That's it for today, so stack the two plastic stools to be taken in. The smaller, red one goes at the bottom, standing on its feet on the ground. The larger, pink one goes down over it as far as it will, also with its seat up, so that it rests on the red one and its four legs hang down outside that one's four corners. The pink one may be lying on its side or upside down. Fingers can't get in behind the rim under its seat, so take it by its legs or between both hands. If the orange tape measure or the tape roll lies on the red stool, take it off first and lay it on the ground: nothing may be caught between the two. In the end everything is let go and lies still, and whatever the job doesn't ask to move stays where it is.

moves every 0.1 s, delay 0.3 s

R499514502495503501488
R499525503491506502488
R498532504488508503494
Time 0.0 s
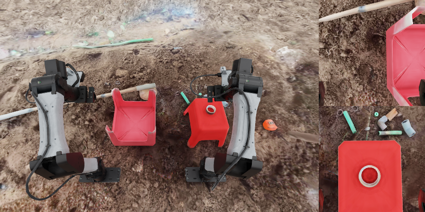C558 R565651361500588548600500502098 L412652361502589546600497501098

R499523504492507503500
R500518503494506502500
R499515502495506501500
R499517503495506501500
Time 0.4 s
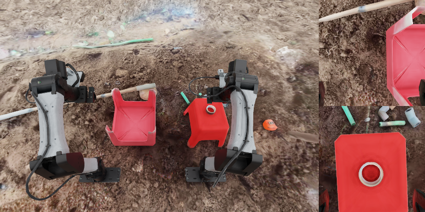C558 R564658362499592540600502498087 L412652361502589546600497501098

R499516503495505501500
R499513502496505501500
R499512502496504501500
R499511502496504500500
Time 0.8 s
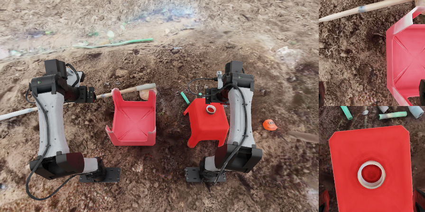C558 R564663362500594535600502493087 L412652361502589546600497501098

R499512503496504500500
R499511502497504500500
R499508502498503500500
R499505501
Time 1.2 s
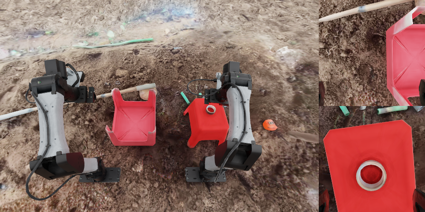C558 R564666363501595531599503490087 L412652361502589546600497501098

R499504502
R499503501
R499503501
R499503501
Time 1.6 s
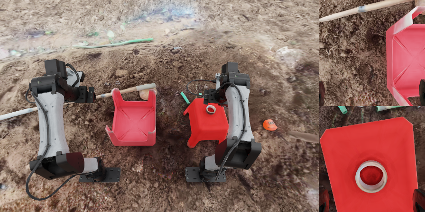C558 R564667363501596529599502488087 L412652361502589546600497501098

R499503501
R499502501
hold
hold
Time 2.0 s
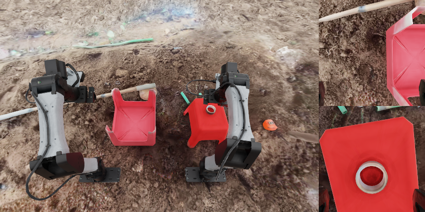C558 R564668363501596529599502487087 L412652361502589546600497501098

hold
hold
R500513500
R500526500
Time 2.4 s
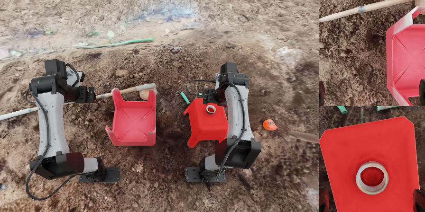C558 R564668363502596528599502487087 L412652361502589546600497501098

R500529496
R499522495
R499513496
R499509496
R500506496
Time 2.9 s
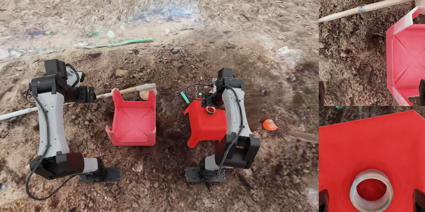C558 R564679364501597526599502487087 L412652361502589546600497501098

R500505497
R500500497502500500460
R500500497501500501460
R500500497500500500460
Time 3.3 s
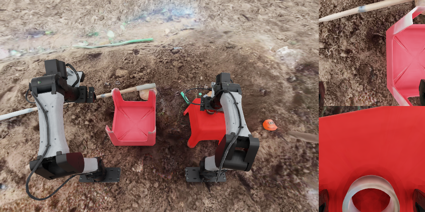C558 R564684364501596527599502487087 L412652361502589546600497501098

R500500497500500500460
R500500497500500501460
R500500497500500501460
R500500497500499501460
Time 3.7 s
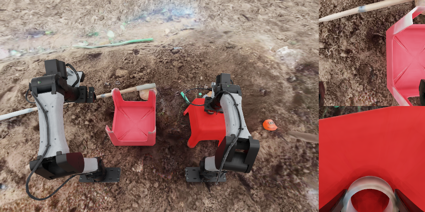C558 R564684364502596528599502487047 L412652361502589546600497501098

R499487497
R499474497
R500474501
R501478510505499499490
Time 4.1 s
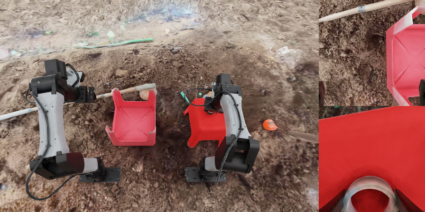C558 R564684364502596528599502487047 L412652361502589546600497501098

R501486509504499500490
R501488508503499500490
R501488508504499500490
R501488509504499500490
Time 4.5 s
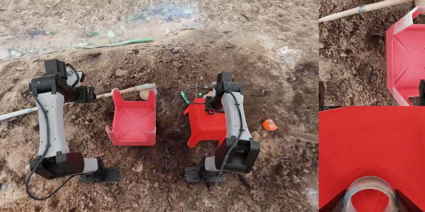C558 R564680361501597525599502487047 L412652361502589546600497501098

R501492507
R500495505
R500498502
hold
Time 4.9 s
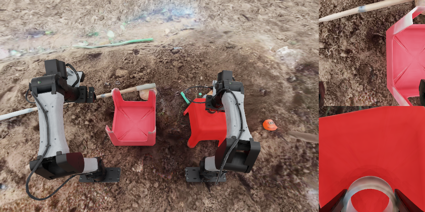C558 R564678362501596527599502487047 L412652361502589546600497501098

hold
hold
hold
R513489493501504499490
